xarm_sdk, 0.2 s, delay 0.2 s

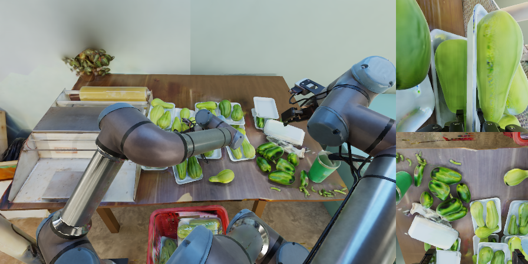R 372 -370 420, 47 0 -88, 3 100 2, 88. L 585 102 66, 1 86 -51, 11 50 86, 17. Camera -128 -4 898, 69 -4 -72, -3 -100 3
right.set_servo_cartesian([372.2, -370.1, 419.7, 178.8, 28.1, 178.0])
right.set_gripper_position(849)
left.set_servo_cartesian([585.4, 102.1, 66.0, 120.6, -5.2, 176.0])
left.set_gripper_position(163)

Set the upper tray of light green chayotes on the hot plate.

left.set_servo_cartesian([585.4, 103.6, 65.5, 120.6, -5.4, 176.0])
left.set_gripper_position(87)
